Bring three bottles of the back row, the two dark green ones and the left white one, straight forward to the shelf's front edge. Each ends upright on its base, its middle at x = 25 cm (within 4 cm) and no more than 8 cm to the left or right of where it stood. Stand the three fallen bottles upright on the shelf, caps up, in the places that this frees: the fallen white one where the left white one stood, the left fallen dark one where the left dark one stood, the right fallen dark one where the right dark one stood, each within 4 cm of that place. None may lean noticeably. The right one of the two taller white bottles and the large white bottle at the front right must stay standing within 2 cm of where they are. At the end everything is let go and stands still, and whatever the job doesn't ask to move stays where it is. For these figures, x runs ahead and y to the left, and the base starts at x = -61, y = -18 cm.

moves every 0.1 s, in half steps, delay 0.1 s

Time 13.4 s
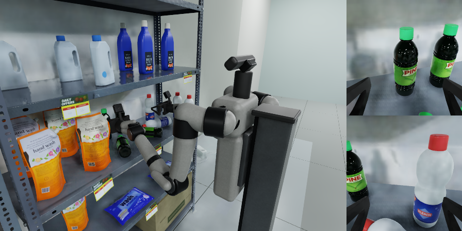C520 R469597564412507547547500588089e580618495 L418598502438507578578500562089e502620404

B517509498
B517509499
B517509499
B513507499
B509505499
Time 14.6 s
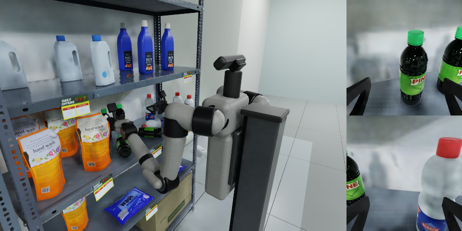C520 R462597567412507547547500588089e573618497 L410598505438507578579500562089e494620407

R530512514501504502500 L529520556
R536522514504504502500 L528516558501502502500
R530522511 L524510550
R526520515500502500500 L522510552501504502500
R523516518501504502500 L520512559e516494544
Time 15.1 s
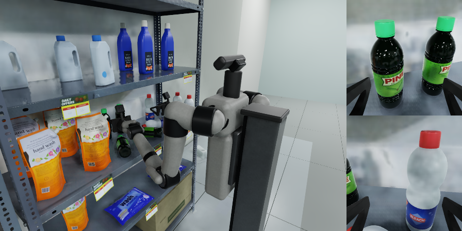C520 R469600570413504550550499587089e576619495 L417604518441507580580500560089e496619413

R521516519 L522514557e519494547
R509526526500502500500 L520512564504504499500
R496522535501502502500 L511516569
R490518532501502502500 L504510564
R470500533502502506500 L494498565
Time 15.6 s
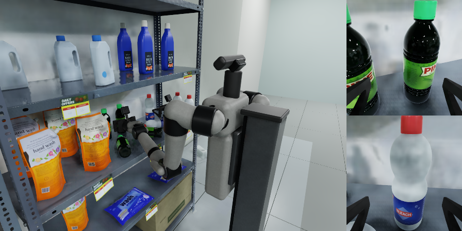C520 R471605577415502552552500585089e576619495 L421610533442508581581499558089e497616424

R459498535502502506500 L481496561
R459500526 L480496548
R464494520 L480490535e498468544
R467494520503500503500 L480490530e499470540
R470496514 L484494524
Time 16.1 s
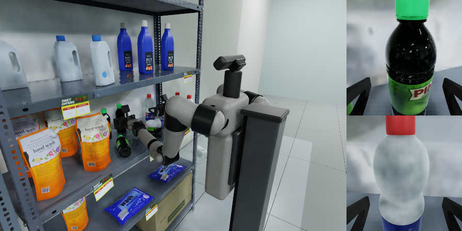C520 R463605584415499553553500585089e567615499 L417612545442507581581500558089e495609435

R475498511 L491492523500502503500
R482496507 L492490515
R485496504 L492490512
R485498504 L493492511
R485500504501498502500 L495494512
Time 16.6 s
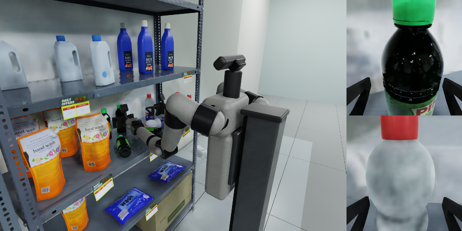C520 R458605587416498554554500584089e562612501 L414612549442507581581501558089e494604440

R484500503 L495494512
R485500504 L495492512
R488498502 L496492508
R494496500 L500492506
R496498498 L500492503
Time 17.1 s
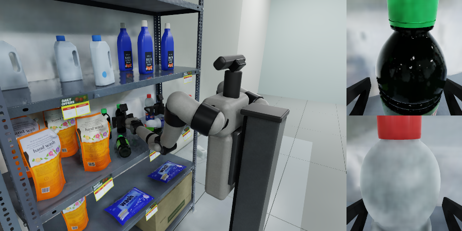C520 R456605589415497553553500585089e559611502 L413612551442507581581501558089e493601443

R497502497 L500496500
L500494500
L500496500
hold
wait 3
R500500500500500500460 L500498500500500500460
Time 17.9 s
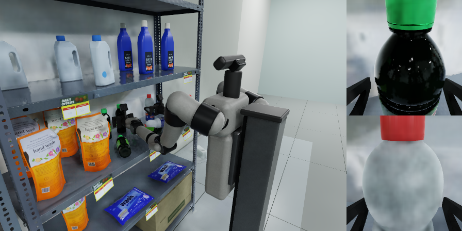C520 R455605588415497553553500585089e559611502 L413612551442507581582501558089e492600443

R500500500500500500460 L500498500500500500460
R500500500500500500460 L500498500500500500460
R503500503500502500460 L499498498500498500460
R503498503500502500460 L499498498502498499460
R501498502500500500460 L500498500500500500460
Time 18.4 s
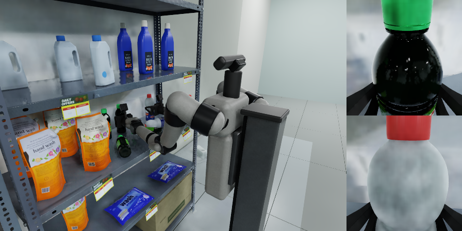C520 R455605588415497552552500585062e559611502 L413612551443507582582501558060e493601442

L498496501
L500496500
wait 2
R500484500 L502484499
R502470499 L505470496499502498490
R505450496 L514448488502504499490
R508426494 L521430482504506502490
R517398486505498506490 L541416471505508503490
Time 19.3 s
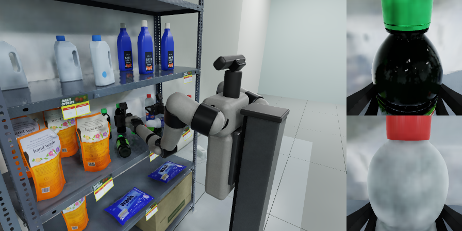C520 R456605587415501552552501585062e560611502 L414609548443510582582500557060e494604439

R522376479508496509490 L554414462505508503490
R529390476509498508490 L559432458504508502490
R531420471508500506490 L553452458503508500490
R531440466504498505490 L551458458503506500490
R522454479 L533466475
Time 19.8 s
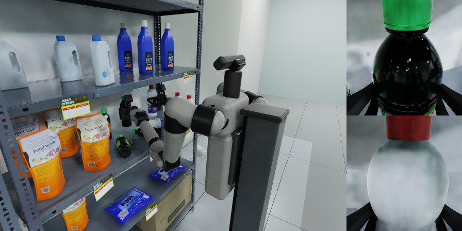C520 R461588581414499551551501586062e566612502 L427595539448509585586500552060e497614429

R529452478507500505490 L539468475504504502490
R537450466507500505490 L551470465503506503490
R542452457507500505490 L563464457504508502490
R527460472507500505490 L539474472e521516482
R532468473505500506490 L539482472504504502490e524516479
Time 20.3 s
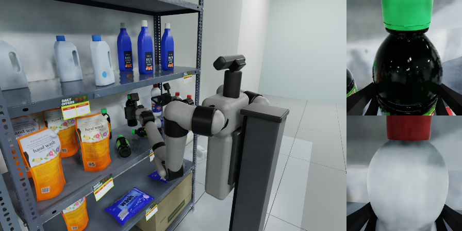C520 R468584574414499550550500586062e572616499 L438591530452508587587500549060e500619421

R543472464505500506490 L554486465501506502490
R552470456507500505490 L567484459503508503490
R532474470 L542486472
R538482473505502503490 L538500473501504502490
R550484469505502503490 L551506468
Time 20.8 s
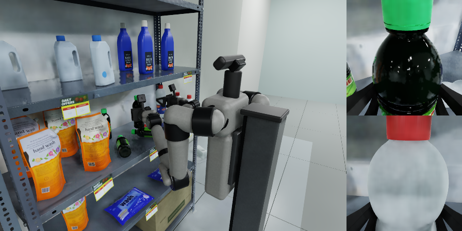C520 R477585567414498551551500586062e580620493 L449591523456508589590500545060e506624413

R561490464504502505490 L564508462501506502490
R538490476 L540504477
R534504485504500502490e542500485 L531510481501502502490
R539510488505500503490e551498483 L537514482504502502490
R546514493505502503490 L546518483506506500490
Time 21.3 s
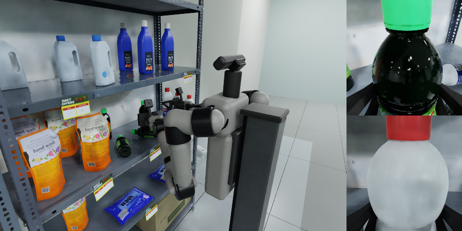C520 R489590563415498552552501585062e589624486 L460597517459509591591501542060e511627404

R534510490 L531514484
R521498490505500503490 L521502490e522502486
R512490493507500505490 L516494497505502503490e519502495
R510490497507500505490e521490503 L514494501
R509490498505500503490e522488508 L513490503
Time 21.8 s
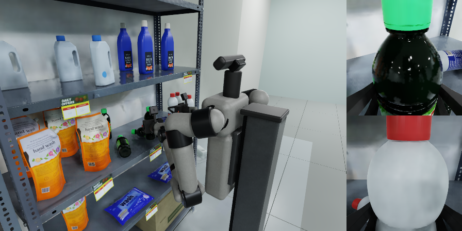C520 R496598563416499555555502584062e596625480 L466604514460510591592501540060e516628397

R508490501 L511492501
R506486500505500503490 L508494501
R506484500505500503490 L510494502
R506486500505500503490 L510492502
R504486499505498503490 L511492501
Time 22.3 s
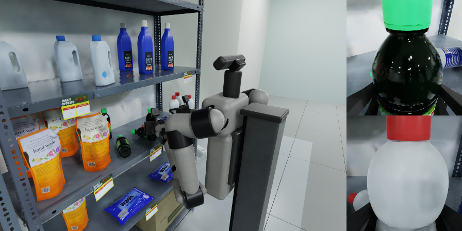C520 R499602564417500556556502583062e600624480 L468607515461509592592500539060e518628396

R503480497505498503490e513490510 L507490499
R500474497507498502490e512490514 L503486500
R497470497508500504490 L500482500
R497470497507500505490 L500480500
R497472497505498503490 L500480500
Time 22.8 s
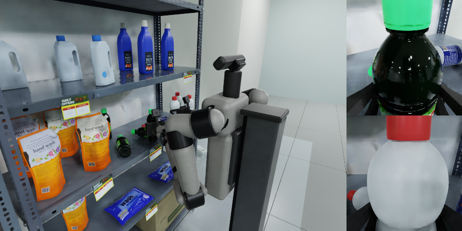C520 R499603564417500556556501583062e602623480 L469608515462510592592500539060e518629395

R497472497505498503490 L500480500
R497474497505500503490 L500482500
R495478497 L500484500
R496484498 L500488500
R500490500 L500492500
